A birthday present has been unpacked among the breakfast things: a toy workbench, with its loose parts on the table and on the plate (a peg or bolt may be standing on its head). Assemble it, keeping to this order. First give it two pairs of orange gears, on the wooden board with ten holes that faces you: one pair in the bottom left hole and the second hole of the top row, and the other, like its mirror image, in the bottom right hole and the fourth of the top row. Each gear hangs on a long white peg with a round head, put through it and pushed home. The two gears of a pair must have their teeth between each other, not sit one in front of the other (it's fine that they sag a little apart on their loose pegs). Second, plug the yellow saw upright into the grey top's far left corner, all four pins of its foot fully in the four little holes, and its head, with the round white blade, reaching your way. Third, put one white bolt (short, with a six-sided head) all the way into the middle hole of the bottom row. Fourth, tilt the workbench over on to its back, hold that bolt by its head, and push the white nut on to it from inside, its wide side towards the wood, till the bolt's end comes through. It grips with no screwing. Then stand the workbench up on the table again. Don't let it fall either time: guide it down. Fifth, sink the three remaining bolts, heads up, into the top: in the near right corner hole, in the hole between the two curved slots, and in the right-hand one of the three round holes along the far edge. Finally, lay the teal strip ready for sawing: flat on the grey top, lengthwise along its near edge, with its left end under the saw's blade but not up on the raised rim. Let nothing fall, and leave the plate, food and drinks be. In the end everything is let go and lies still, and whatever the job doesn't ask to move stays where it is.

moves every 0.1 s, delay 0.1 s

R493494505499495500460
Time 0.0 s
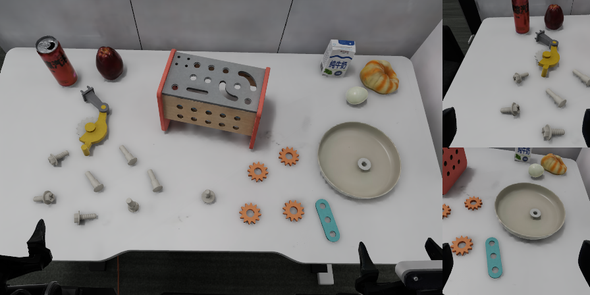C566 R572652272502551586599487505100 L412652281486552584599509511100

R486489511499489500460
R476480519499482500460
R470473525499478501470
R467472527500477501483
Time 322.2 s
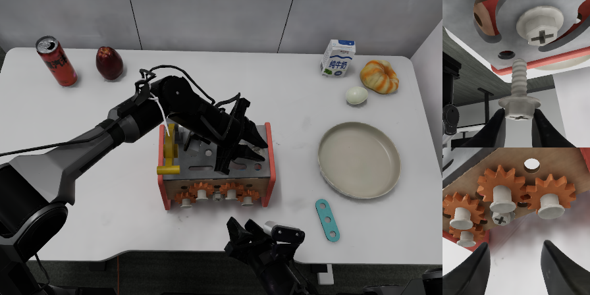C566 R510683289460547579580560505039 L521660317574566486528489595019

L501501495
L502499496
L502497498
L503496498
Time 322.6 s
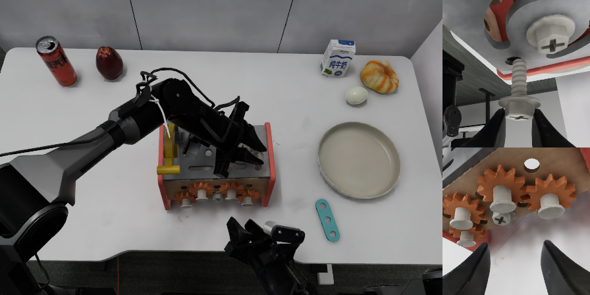C566 R510683289460547579580560505039 L521661316573567485528491595019

L503496499
L503496498
L502496499
L501497500
L500497501
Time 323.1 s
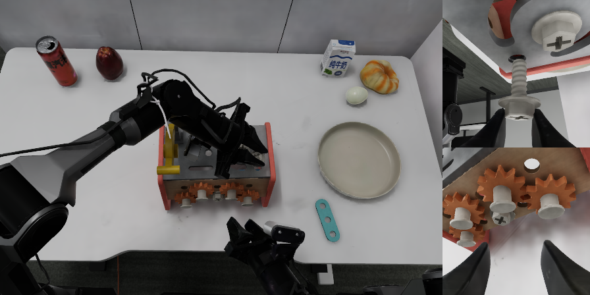C566 R510683289460547579580560505039 L522661315573566484528492596019

L500497501
hold
hold
hold
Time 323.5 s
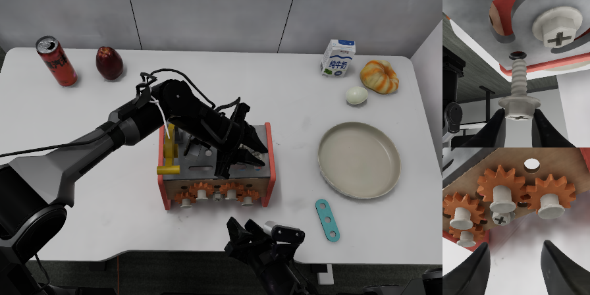C566 R510683289460547579580560505039 L522660315573566484528492596019

hold
L502500499
L504500498500501500490
L504500498
L503500499
L502500501
L502500501
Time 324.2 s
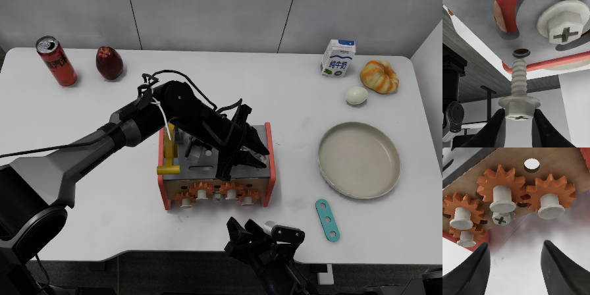C566 R510683289460547579580560505039 L522660314573566483529492595019

L501500501
L501500502
L501500502
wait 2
L500502500
hold
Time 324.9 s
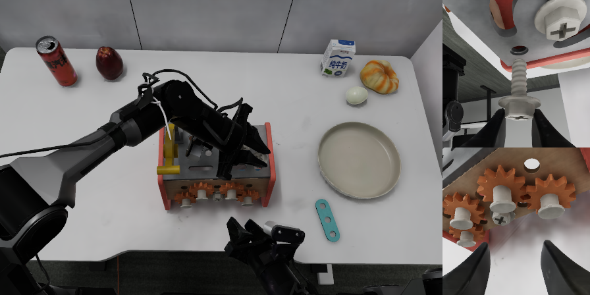C566 R510683289460547579580560505039 L523660314573566483529492595019

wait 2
L500504501
L500507501499500501490
L500508501
L501508502499500501490
L501508502499500501490
L500508502
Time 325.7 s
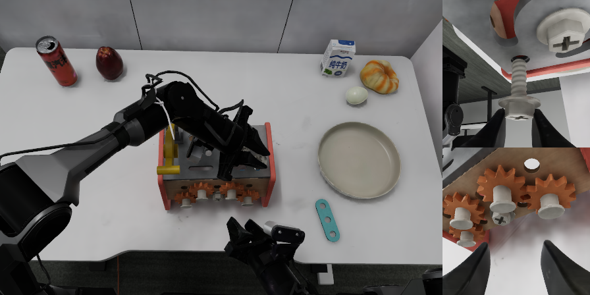C566 R510683289460547579580560505039 L523663314572567482529494596019

L500507502499500501490
L500507502499500501490
L500507502
L500507502499499501490
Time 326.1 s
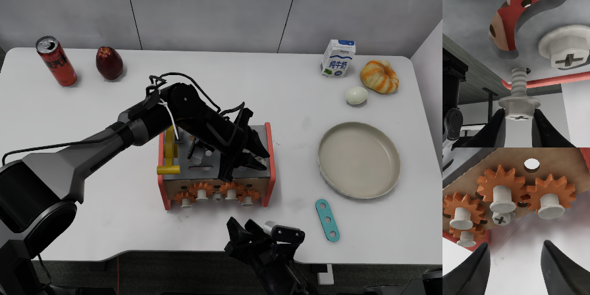C566 R510683289460547579580560505039 L523666314571567481529496596019

L500507502499499501490
L500507502
L500508502499500501490
L501509502
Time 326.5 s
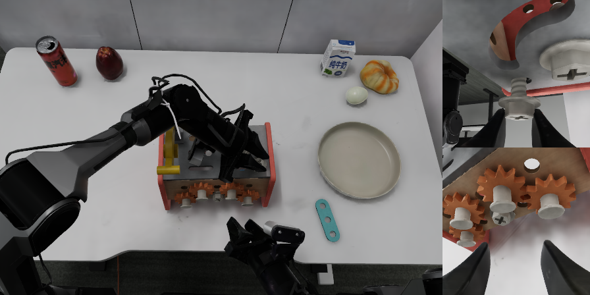C566 R510683289460547579580560505039 L523668314571568480529498596019

L501508502499500501490
L500507502499500501490
L501507503499499501490
L500506503
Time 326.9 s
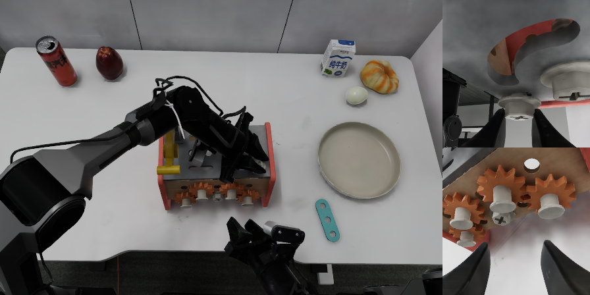C566 R510683289460547579580560505039 L523671314570569479529500596019

L500504502
L500502502
L500502502
L500502502
L500502502
L500502502
L500502501
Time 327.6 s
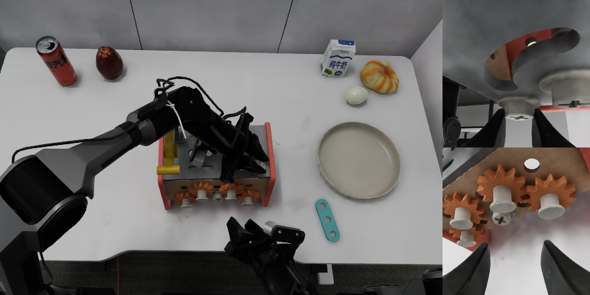C566 R510683289460547579580560505039 L523671315570569479529500596019

hold
hold
hold
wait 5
R513503506498498498513 L499501500499501501514
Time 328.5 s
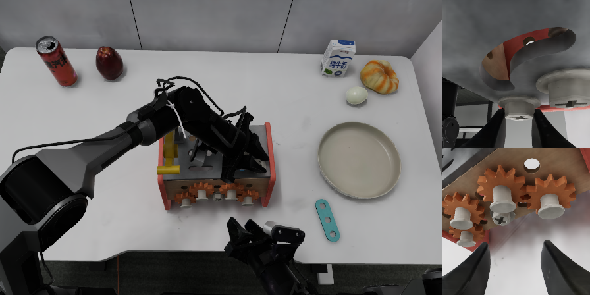C566 R510683289460547579580560505039 L524671315570569480528500596019

R526507512495495497513 L499501500499501501513
R526508511494495496507 L499501500499500500511
R529511508494490493500
R532512506495486491500
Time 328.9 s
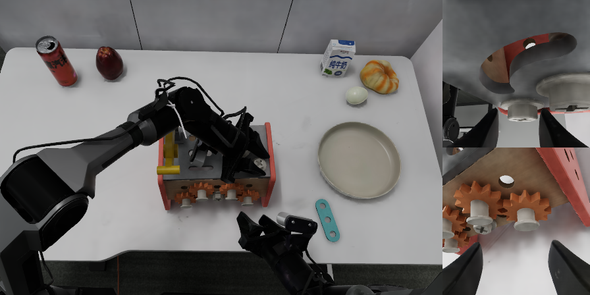C566 R518685292459553574581558504051 L524672315570569479528500596031

R529512503496486491500
R526512502499484487500 L503484498503501498500
R525512503501484484500 L507470497506502495500
R518509502502487487500 L506471498506502495500
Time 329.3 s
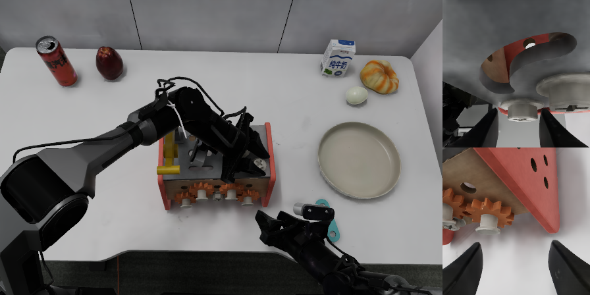C566 R528689294455560566586549514051 L524671315570569480529499596031

R521509504503488485500 L510462497510503493500
R527509510504490482500 L512456495512504492500
R536510514504492479500 L514458496516506492500
R539511514503493478500 L514462496519508493500
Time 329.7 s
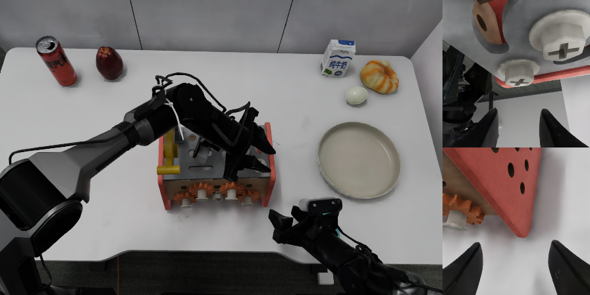C566 R537692296460566564591532525051 L527662314573566483532490594031

R533508512503495482500 L512471498517507495500
R534506511502497484500 L510476500517506496500
R537504512502500485500 L509478502517506496500
R541504512501501484500 L509478502519507496500
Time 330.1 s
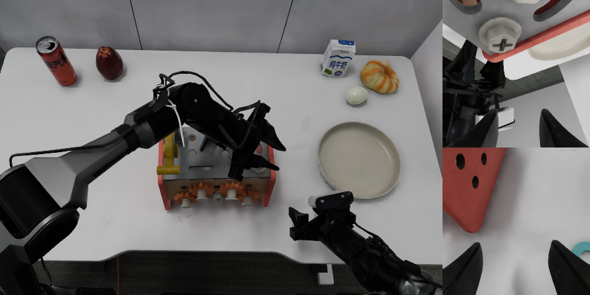C566 R549695299471572563595513529051 L530658314574566487538475589031

R528502508500501489500 L508480502514505497500
R530501506500503490500 L507479503516505497500
R536502505500505489500 L506478505518506497500
R536502504499505489500 L506479505518506496500
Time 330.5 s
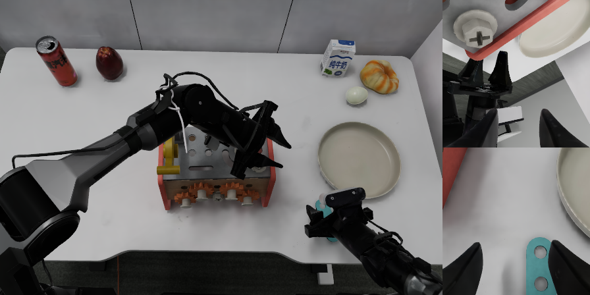C566 R560697301482575563597501526051 L531656315574567492543462582031

R523501503499503493500 L505477509521507497500
R510499502500501496500 L503475512523508497500
R504498503 L499475517526508498500
R503498503 L495476521527508499500
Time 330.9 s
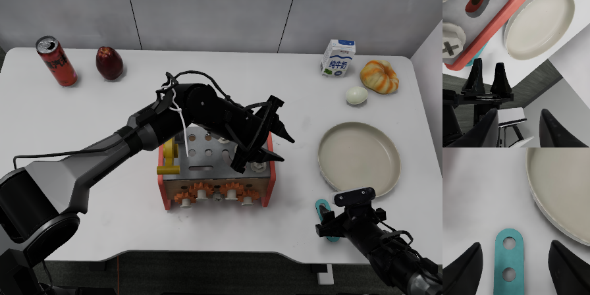C566 R564697300488577563597495525051 L532654319575567499549447569031

R502498503 L489477526528508501500
R502498503 L483477531528507502500
R502498502 L475479534528506503500
R501499501 L469480535527505504500
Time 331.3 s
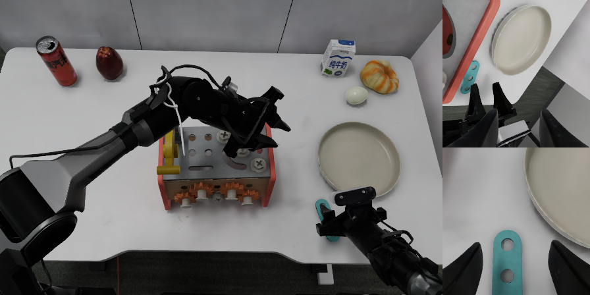C566 R565697301488577563597495524051 L528651327573568509556433548031

L476482526520504503500
L472486522518503505500
L468489521517502506500
L467490520517502506500
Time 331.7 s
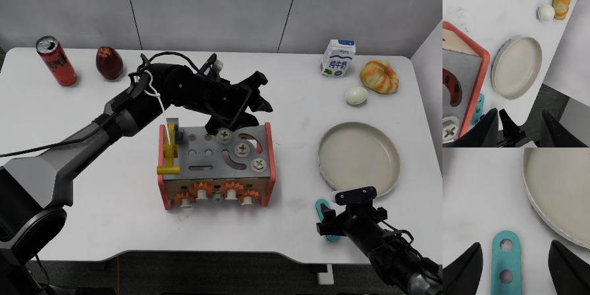C566 R565697301489577563597495524051 L520650336570569519562428532031

L463490520517502507500
L460491518517502508500
L457491517517502509500
L455491514516502510500
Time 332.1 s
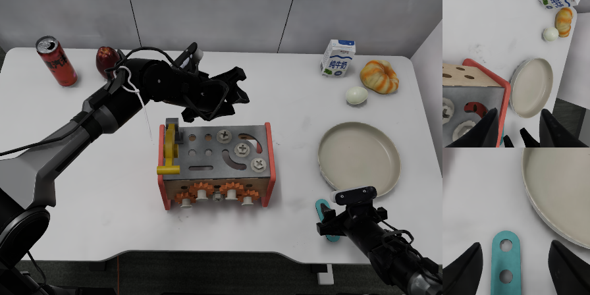C566 R565697301489577563597495524051 L508650342564571528569430520031

L455492511515502510500
L454492508515502511500
L467492505512501507500
L467492502512501508500
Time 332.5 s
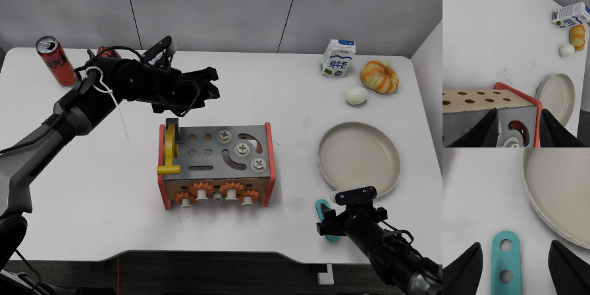C566 R565697301489577563597495524051 L493651345557574535577437510031

L463493499512502509500
L457494497513502511500
L467493499511501508500
L468494496511502508500
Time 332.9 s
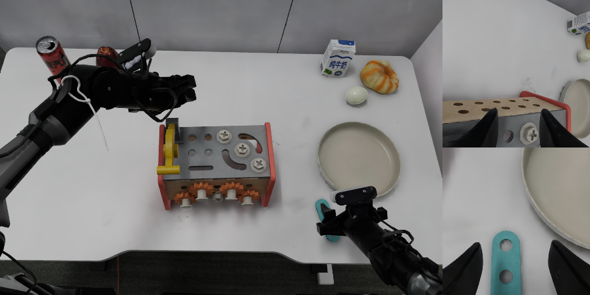C566 R565697301489577563597495524051 L482652345550576541583444503031

L465496492511502509500
L460497488512503511500
L469495493510502508500
L470496490510502509500
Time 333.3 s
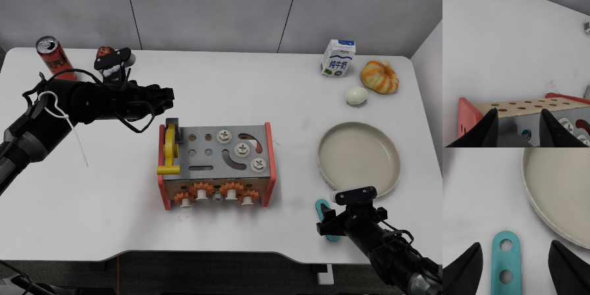C566 R565697301489577563597495524051 L471654341543578546588453497031

L468499486511503510500
L463501482512503512500
L472498487510503509500
L474499485510503509500
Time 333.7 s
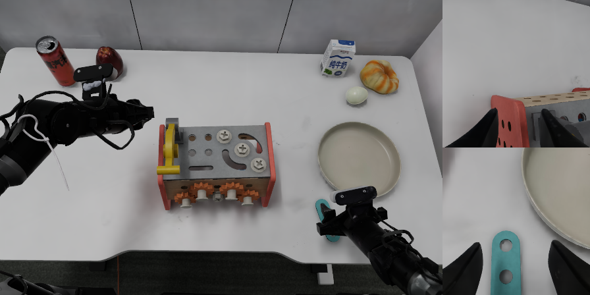C566 R565697301489577563597495524051 L460656336536578551593464490031

L473502482510504510500
L468505477511505512500
L476502484509504509500
L478503483510504509500
